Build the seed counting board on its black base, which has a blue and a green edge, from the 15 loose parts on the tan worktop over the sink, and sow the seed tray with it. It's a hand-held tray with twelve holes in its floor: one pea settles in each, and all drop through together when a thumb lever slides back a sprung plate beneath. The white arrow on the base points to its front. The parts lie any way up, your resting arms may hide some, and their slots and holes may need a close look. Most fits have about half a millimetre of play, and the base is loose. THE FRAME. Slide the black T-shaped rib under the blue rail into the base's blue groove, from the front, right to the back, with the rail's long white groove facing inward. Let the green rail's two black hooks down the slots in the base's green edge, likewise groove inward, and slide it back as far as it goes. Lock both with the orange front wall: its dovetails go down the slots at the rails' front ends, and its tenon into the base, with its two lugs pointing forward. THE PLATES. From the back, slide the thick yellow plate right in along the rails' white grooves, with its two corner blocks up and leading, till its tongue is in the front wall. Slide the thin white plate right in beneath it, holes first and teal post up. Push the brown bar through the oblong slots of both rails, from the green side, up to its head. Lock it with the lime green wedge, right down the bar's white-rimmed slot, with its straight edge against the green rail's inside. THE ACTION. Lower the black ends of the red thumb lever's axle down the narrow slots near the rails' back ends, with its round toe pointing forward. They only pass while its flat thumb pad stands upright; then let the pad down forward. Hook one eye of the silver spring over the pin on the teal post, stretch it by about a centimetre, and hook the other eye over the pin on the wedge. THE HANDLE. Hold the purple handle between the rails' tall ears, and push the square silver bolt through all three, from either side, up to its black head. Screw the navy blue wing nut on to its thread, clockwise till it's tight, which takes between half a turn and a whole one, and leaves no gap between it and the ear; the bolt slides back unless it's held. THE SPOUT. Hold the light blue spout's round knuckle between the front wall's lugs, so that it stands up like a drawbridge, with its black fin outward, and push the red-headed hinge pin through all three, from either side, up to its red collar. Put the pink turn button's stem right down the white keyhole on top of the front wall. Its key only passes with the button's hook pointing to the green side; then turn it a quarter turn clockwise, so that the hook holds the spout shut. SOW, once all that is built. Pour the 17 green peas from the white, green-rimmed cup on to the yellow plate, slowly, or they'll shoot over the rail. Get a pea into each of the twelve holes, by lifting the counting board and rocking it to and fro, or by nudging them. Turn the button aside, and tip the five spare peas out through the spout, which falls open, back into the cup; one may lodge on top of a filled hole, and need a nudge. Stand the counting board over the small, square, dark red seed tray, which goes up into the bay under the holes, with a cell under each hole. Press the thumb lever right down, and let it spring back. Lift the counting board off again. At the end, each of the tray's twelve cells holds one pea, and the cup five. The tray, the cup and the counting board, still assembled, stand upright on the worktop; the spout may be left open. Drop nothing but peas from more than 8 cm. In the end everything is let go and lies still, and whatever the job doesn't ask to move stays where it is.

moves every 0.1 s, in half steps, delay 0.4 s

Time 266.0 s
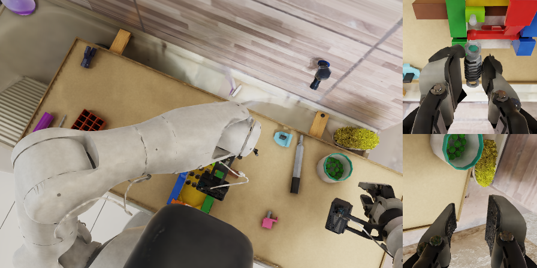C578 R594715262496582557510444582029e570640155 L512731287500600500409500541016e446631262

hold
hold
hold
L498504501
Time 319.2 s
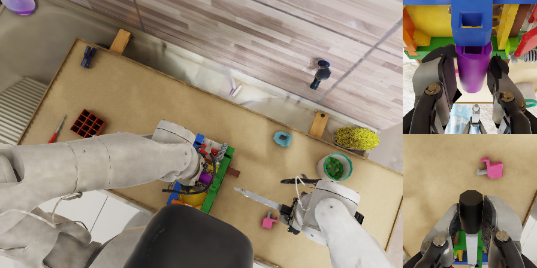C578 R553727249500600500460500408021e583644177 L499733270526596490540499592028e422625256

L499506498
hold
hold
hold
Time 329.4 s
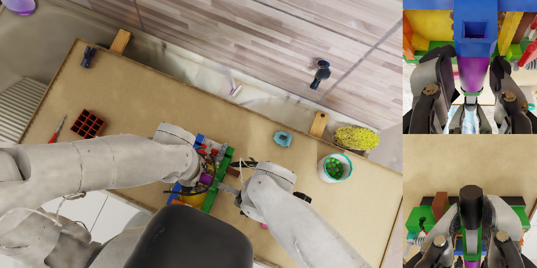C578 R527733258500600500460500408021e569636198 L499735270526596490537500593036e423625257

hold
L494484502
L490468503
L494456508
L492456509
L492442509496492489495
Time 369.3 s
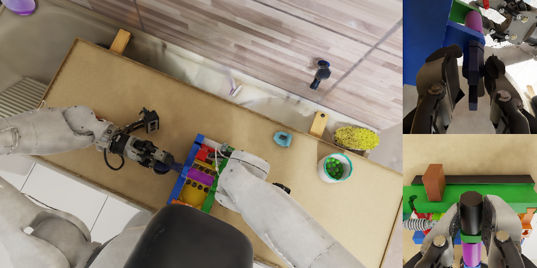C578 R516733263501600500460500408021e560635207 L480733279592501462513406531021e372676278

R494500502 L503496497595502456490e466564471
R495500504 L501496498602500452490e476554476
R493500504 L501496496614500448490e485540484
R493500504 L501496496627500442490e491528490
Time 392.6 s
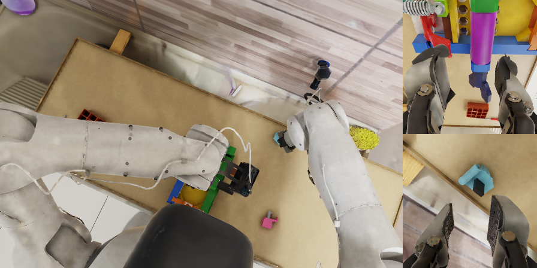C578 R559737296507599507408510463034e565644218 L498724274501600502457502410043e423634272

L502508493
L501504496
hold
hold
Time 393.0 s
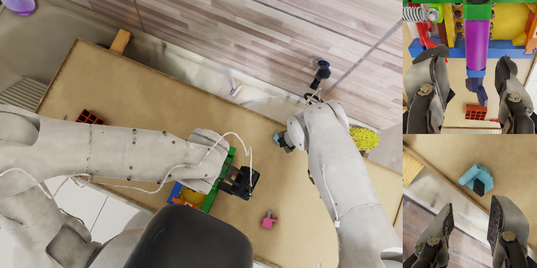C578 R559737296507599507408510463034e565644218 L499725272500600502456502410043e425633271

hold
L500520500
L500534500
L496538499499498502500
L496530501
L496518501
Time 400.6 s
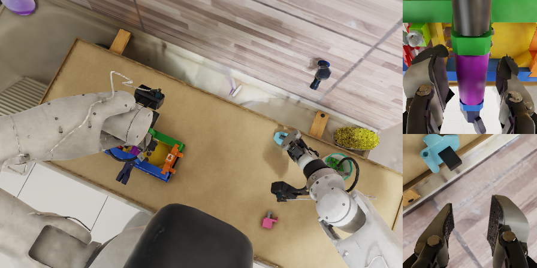C578 R559737297478565573426440531034e598662184 L459736292499600497591500458045e396635265

R492498507490518501500 L510452547507510481500
R495498506490520501500 L503456551507510481500
R495498506487522500500 L501456556508514479500
R495498506489516499500 L498464549507512481500
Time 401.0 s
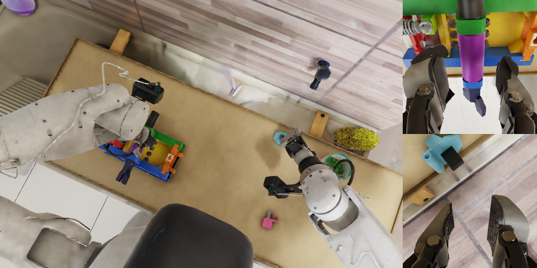C578 R559737298488571570433442547034e595659188 L460727295503600499589497454045e393635261

R496498507489518499500 L489466547509514483500
R498500507487522500500 L482464556512516484500
R494498508489518499500 L482468550508512485500
R498498507490518501500 L475472547509514487500
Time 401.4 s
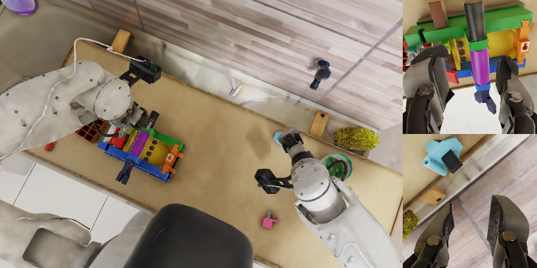C578 R557736298497577564442446561034e592655194 L461718306517598503583487445045e387638260

R498498507490520501500 L463472551513518488500
R498498507489520499500 L463474549511514488500
R495500506489518499500 L457482545510514491500e476520491
R498500507489520499500 L447488546512518492500e476520491
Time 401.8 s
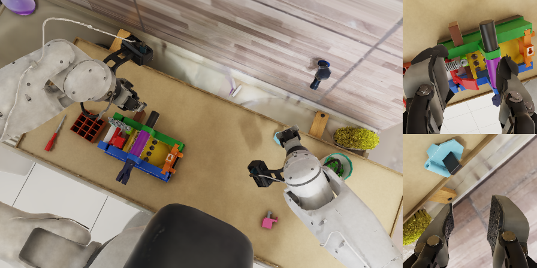C578 R557736299505582557453452574034e587651200 L458712316529596507574483435045e380643260

R498500507489520499500 L443488545513516494500
R498498507489520499500 L441496541511514496500
R498498507487520500500 L438502538510516497500
R498498507489520499500 L437506534510516497500
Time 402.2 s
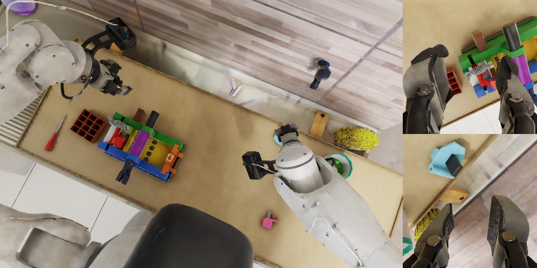C578 R556736299512587548465458584034e581648206 L450708326537592511563484424045e374649260

R499500509489520499500 L436512530510514499500e485516492
R500502506487520500500 L435518526509514501500e491506490
R502502506489520499500 L431520528507512504500
R502502506489520499500 L438522523505512503500
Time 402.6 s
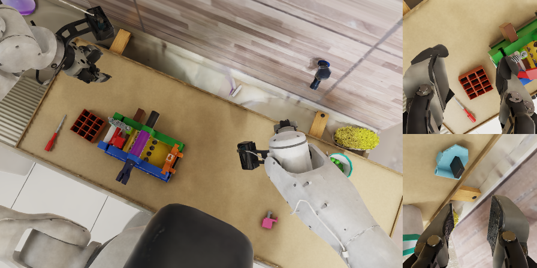C578 R555736299518591538479466592034e574645212 L438707334540591513552489415045e369655259

R502502506489518499500 L446524516503510503500
R502502506494514500500 L457520511503508503500
R504502505496510499500 L465516509503506503500e495506497
R503502503496510499500 L471514509503504503500e497502497
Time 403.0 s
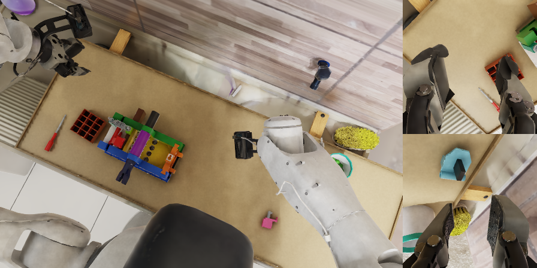C578 R554736300522594527493474596034e566643217 L425711339541590514542496409045e366659258

R503502503498506499500 L483508505
R503504503491514499500 L496502501
R501506502484526501500
R500506508483530499500
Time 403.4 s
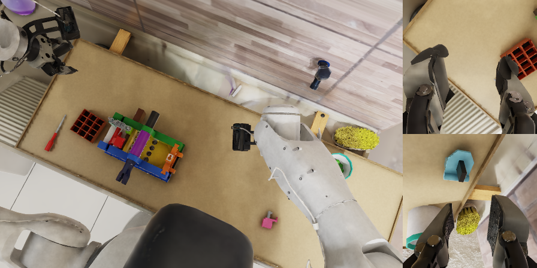C578 R554736300523595520503479598034e561643221 L417715342539591514536499407045e365662259

R503508510483532499500
R504512507487524500500
R506512506493514498500e508528525
R505512503493510498500e520526519
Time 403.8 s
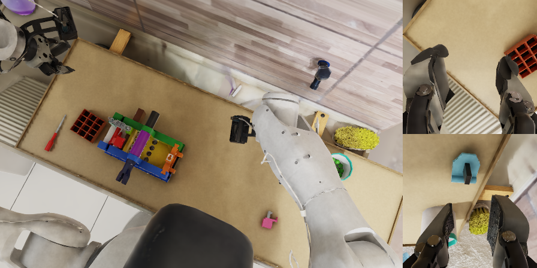C578 R553737300524597508517488598034e555645226 L416715342539591515536500407045e365662258

R496514501495508504500
R499514502496508501500
R502512501496510499500
R502508501496506499500
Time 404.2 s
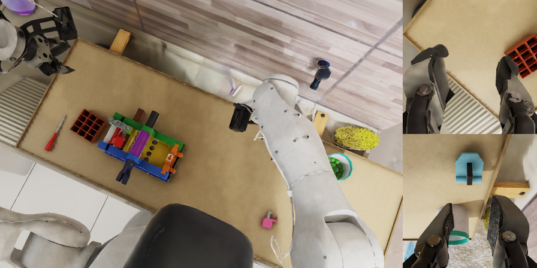C578 R554739301525597496531496595034e551649232 L415715342539591515536500407045e365662258

R503504503
hold
hold
hold
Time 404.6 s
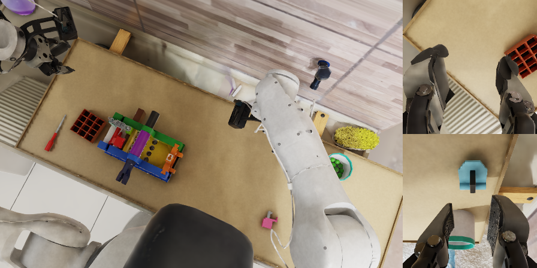C578 R553741301523597491537500593034e551652235 L416715342539591515536500407045e365662258

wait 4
R505516496
R509530495
R510536493
R509528495
R505516496e521512502
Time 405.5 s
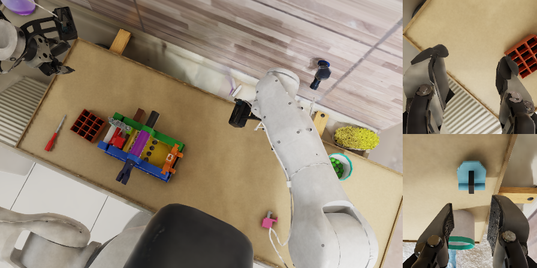C578 R554742301524597490537500593034e551653236 L416715342539591515536500407045e365662258

R503514497e523512501
R499516498
R501516498
R501512498
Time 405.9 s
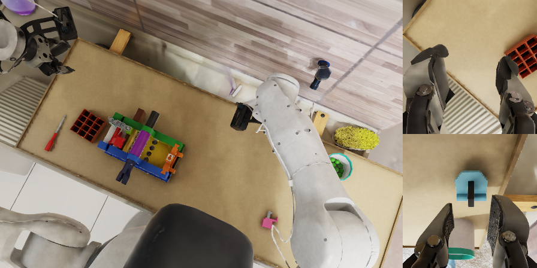C578 R555747300524597490537500593034e553655237 L416715342539591515536500407045e365662258

R503512497
R504512499
R504512499
R502506499e515508500
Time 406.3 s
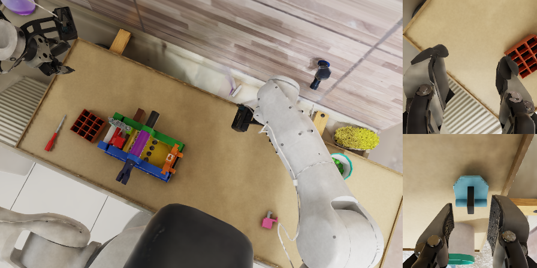C578 R556750300524597490537500593034e555657237 L416715342539591515536500407045e365662258

Re514506498
R498502499501500502465
R498500501502500499465
R498500501502500499479
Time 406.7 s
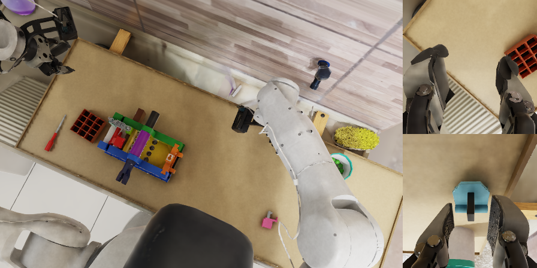C578 R556752300524597490537500593034e556658237 L416715342539591515536500407045e365662258

R500498500500500500494
R500500500500500500494
R500500500500500500494
hold
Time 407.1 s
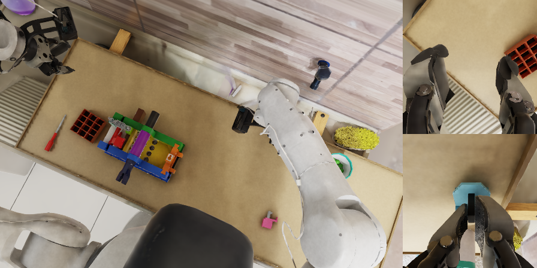C578 R556753300524597490537500593006e557659237 L416715342539591515536500407045e365662258

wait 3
R500482500
R500464500
R478456496509502514494
R456460486515502529494
R447470479515500535494
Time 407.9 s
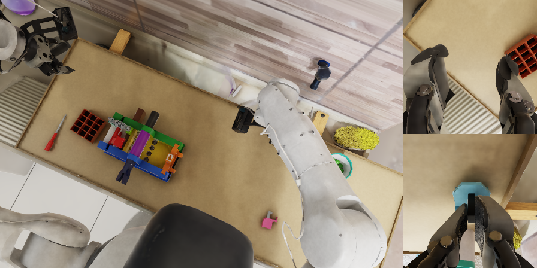C578 R556752300524597490537500593006e558658237 L416715342539591515536500407045e365662258

R445480479515500535494
R445486477515502535494e567502452
R445488477515500535494e569510454
R442492476516500537494
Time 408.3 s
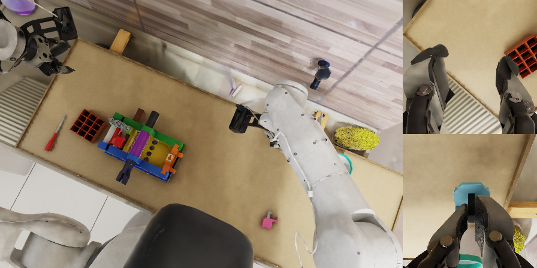C578 R550745298510599496538500592006e563653231 L416715342539591515536500407045e365662258

R442494474515500535494
R444492475515500535494
R444494475513500536494
R444496475513502536494
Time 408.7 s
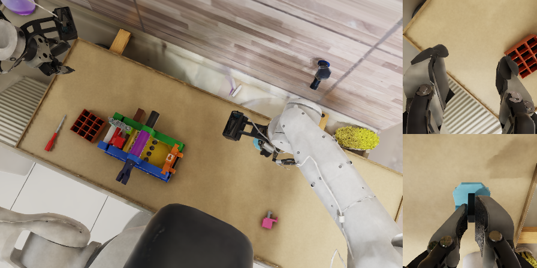C578 R539743294484598508539499592006e575653221 L416715342539591515536500407045e365662258

R442498476513502536494
R442498474513500536494
R442500474515500535494
R442502474515500535494
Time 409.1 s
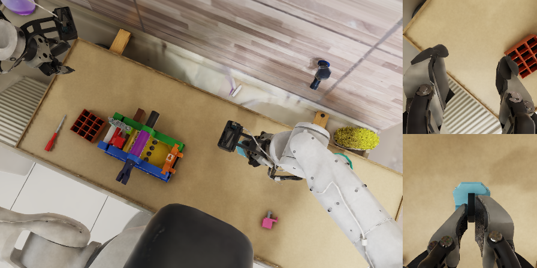C578 R527741290459589519540499592006e585657213 L416715342539591515536500407045e365662258

R442502474513500536494
R442504474511500536494
R442506474513500536494
R444508475513500534494
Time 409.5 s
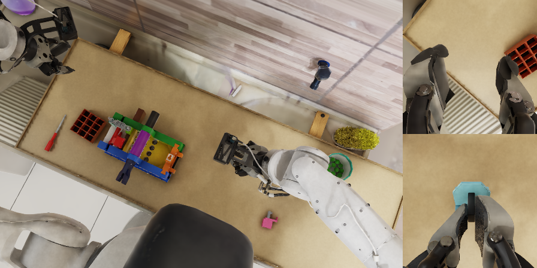C578 R515740286438573529541498591006e594665207 L416715342539591515536500407045e365662258

R449510476509500531494
R461508481507500523494
R471512486503500518494
R474512491504500513494
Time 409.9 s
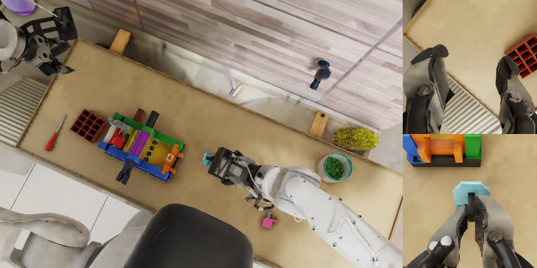C578 R503741282422551537542499591006e599675205 L416715342539591515536500407045e365662258

R479512492503500510494
R481510491500498508494
R483510493502498506494
R486508496502500506494
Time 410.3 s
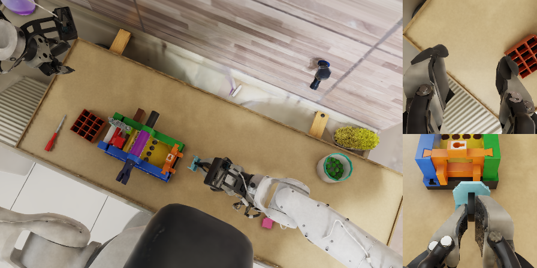C578 R496742279416536540543500590006e600682206 L416715342539591515536500407045e365662258

R486508496502500506494
R486508496502500506494
R488506495502500506494
R493504498
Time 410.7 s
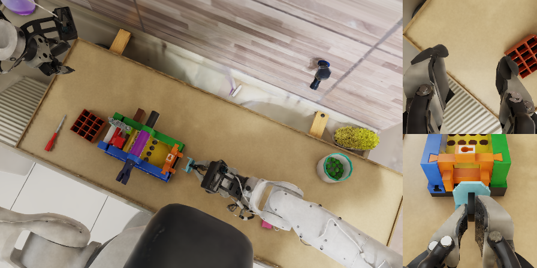C578 R492744278414530540543501590006e600686209 L416715342539591515536500407045e365662258

R498504499e496494507
hold
hold
hold
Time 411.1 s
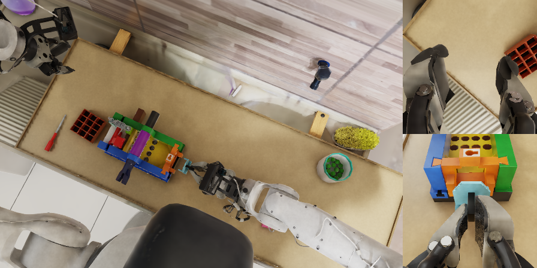C578 R490744278413526541543501590006e600688210 L416715342539591515536500407045e365662258

hold
R494502502
R491502505
R489500504
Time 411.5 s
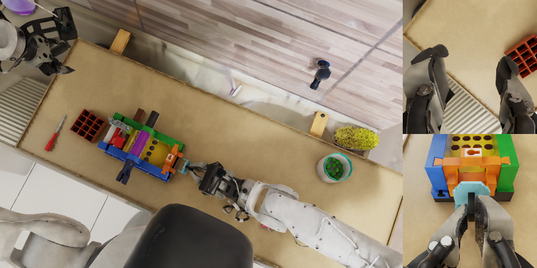C578 R490745277413526541543501590006e599687211 L416715342539591515536500407045e365662258

R489500505
R487500504501498498494e487486519
R489500504e487484519
R494500502
hold
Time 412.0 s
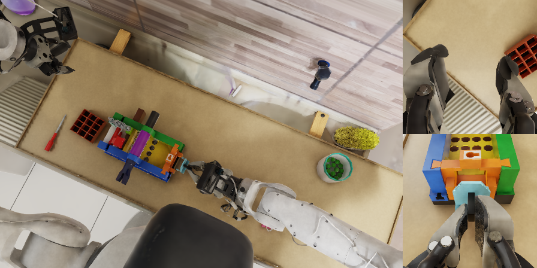C578 R488745278413526541543501590006e598687213 L416715342539591515536500407045e365662258

hold
hold
R497500503
R494500506
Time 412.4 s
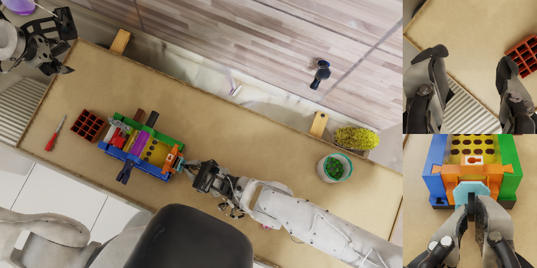C578 R486745279413527541542500591006e597685215 L416715342539591515536500407045e365662258

R492500502
R496500499
R498500501
R497498503
R493498504e491490511
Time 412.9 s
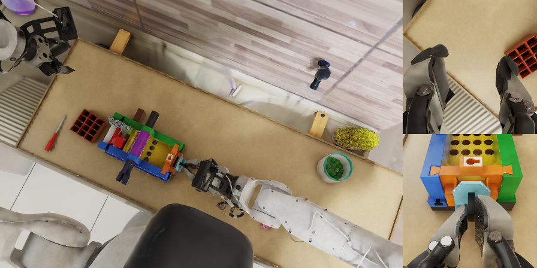C578 R486745279413527541542500591006e596685216 L416715342539591515536500407045e365662258

R490498503e490488514
R491502505
R491502505
R491502505
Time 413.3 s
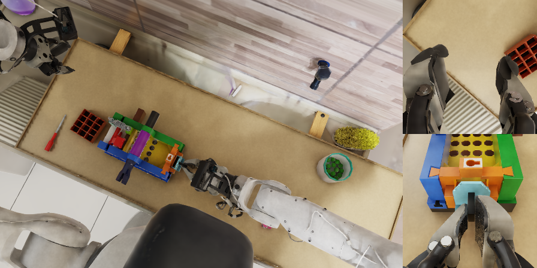C578 R485745280413527541542500591006e596685217 L416715342539591515536500407045e365662258

R491500505
R494500502
hold
hold
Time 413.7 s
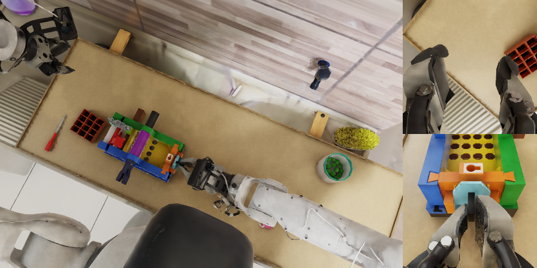C578 R483745281413527541542500591006e594684219 L416715342539591515536500407045e365662258

hold
R498500501
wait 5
R522480497497504497494 L485502513506498506492
R544460493492508494494 L472506523515494514492
R555446494493510492494 L470506526517492516494
R535464500498508494494 L488502514509498508500
R536470493496508495494 L486498515509498510500
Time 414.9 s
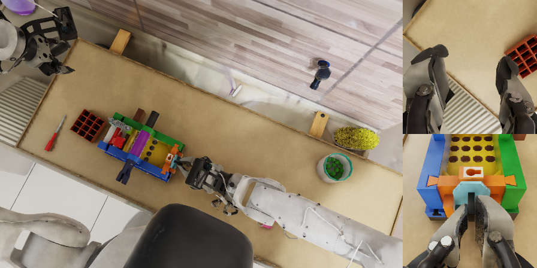C578 R483745281413528541543501591006e594683219 L415716343537591516536501407044e364663258

R553472488491510492494 L474498525517496514500
R564460491493512492494 L472498525519496515500
R541474496496508495494 L484498515511498509500
R540474494496506495494 L486494515511500509500
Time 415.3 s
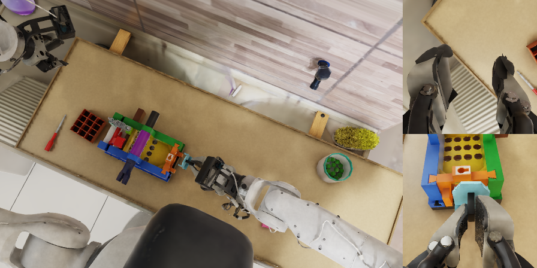C578 R491738280417534544548503588006e598677209 L409717347528593525539513409038e363664257

R555474487489508493494 L475492522517500514500
R567462492491512492494 L474490525519500513500
R542474495496508495494 L486494515511500507500
R540474494496508495494 L487492512511502509500
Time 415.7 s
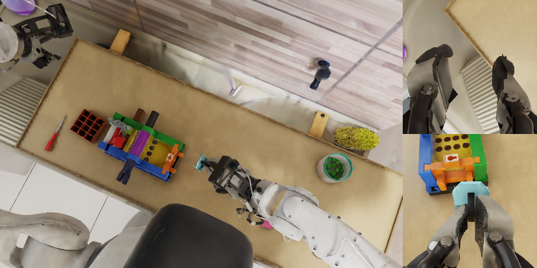C578 R501732278422541547554505584006e601674196 L404716352518592536539527412038e362666256

R555474487491510490494 L479486521519504513500
R566464490493512490494 L479484521521504512500
R541474496496508495494 L487490512511502507500
R543476497496510495494 L489488512511504509500
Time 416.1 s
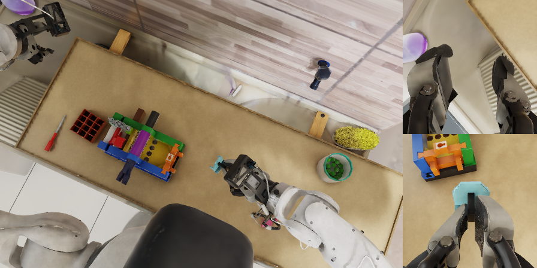C578 R512727276427548549559508580006e602673185 L400715356510588546535540415038e361667255

R558476491491512492494 L484482517517506514500e500488485
R567466492493512492494 L484480517519506513500e501486483
R542476495496508495494 L486486510511504509500
R543476497496508495494 L492488507509506510500
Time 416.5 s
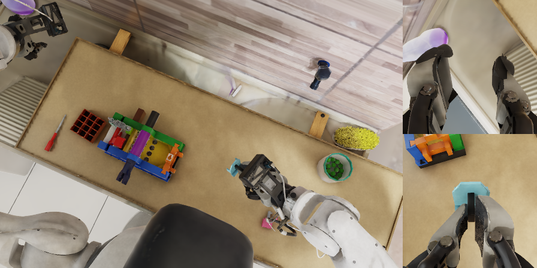C578 R522723274434555551565509575006e603675175 L396712360504583555529552420038e360668253

R558476491491510492494 L491482511515508514500
R569468491493514490494 L489478512517510514500
R543478497496508495494 L494486506511506507500
R543478497496508495494 L495486506509508508500
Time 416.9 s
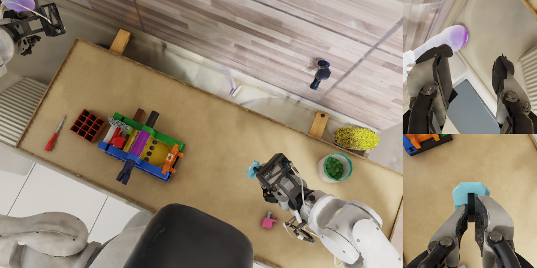C578 R533718272441562552571509570006e603677168 L393709363500577564521562425038e360666250

R558478491491510492494 L496482507514512512500
R569470491491514490494 L495480506515512514500e502482479
R542480495496508493494 L499488502509508510500e504482486
R542480495496508495494 L498490501507508510500
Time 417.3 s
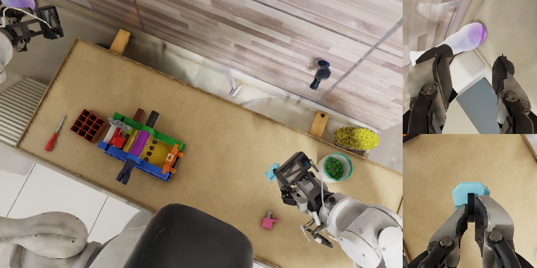C578 R544714270448568552576509565006e602679165 L392705365498570571511571430038e359666248

R560480490491512492494 L501488502510514514500
R571474493493514490494 L502482501512516513500
R542482495496508493494 L502490499507508508500
R542486495494508494494 L503492497507508508500
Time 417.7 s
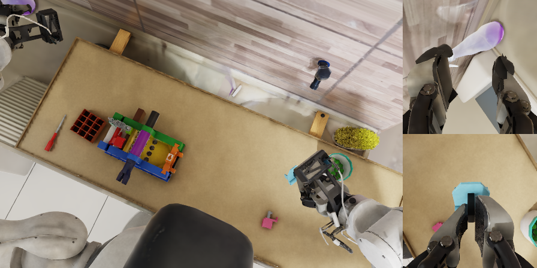C578 R555710268456574550581508559006e602678163 L391702366499564577499577436038e359664245

R560488490491510490494 L506488498510516514500
R572484490491514490494 L507488496510518514500
R546488494494508494494 L503492495505510509500
R546498494494508494494 L506496492505510509500
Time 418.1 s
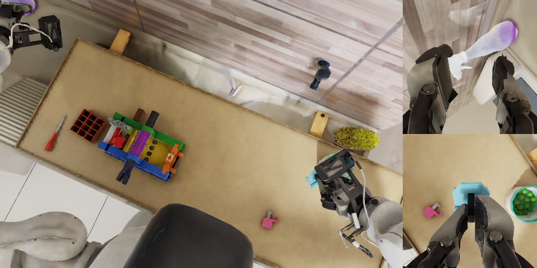C578 R566707266464580549585507552006e601678162 L392700367501558581487581442038e359663242

R562504489491512490494 L512494490506516513500
R572504488488514489494e488472495 L513496488507518515500
R544502493494508494494e486468494 L506496494505510509500
R534526494496506495494 L507500489502512508500
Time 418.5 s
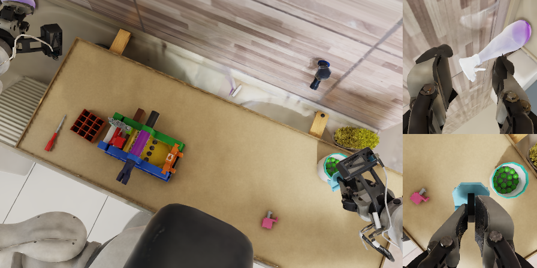C578 R577705264472584546589505545006e601675162 L394698366505554584474582449038e359662239

R536550493494506495494 L512500486504518513500
R535562491493506496494 L514502483505518515500
R517538495 L517510474503524518500
R501514498e491480492 L521514466502530520500
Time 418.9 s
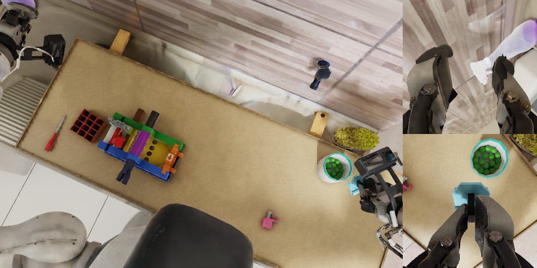C578 R588706263481589542592501538006e600672162 L396697364510551585462581456038e360660236

Re488470493 L519522461501530523500
L519526459499530523500
L517532453496528522500e518470471
L514534450494528523500e521470473
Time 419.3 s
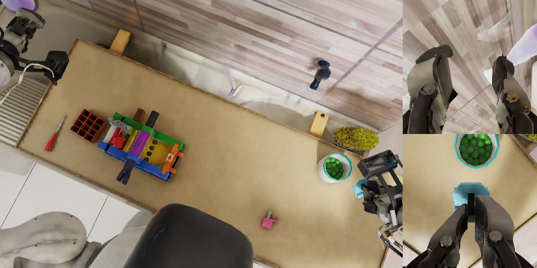C578 R593715262484590540594501535006e600675161 L400698360518550584445577466038e361658232

Re488476495 L510544445491528526500
Re486470494 L508544443493528523500
L503546443490528522500
L499546442490526522500
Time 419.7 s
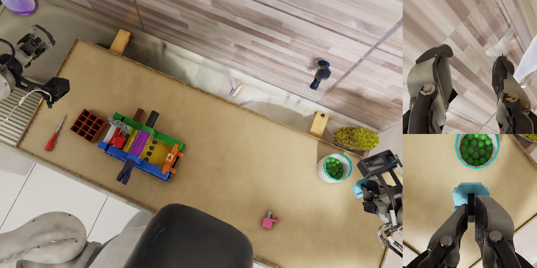C578 R593715262484590540594500535006e599671160 L405704351528555579427566480038e363653226

L499530463494516514500
Re486472496 L496530461491514513500
Re482468497 L494540447489520520500
R504500499 L493532458492516515500
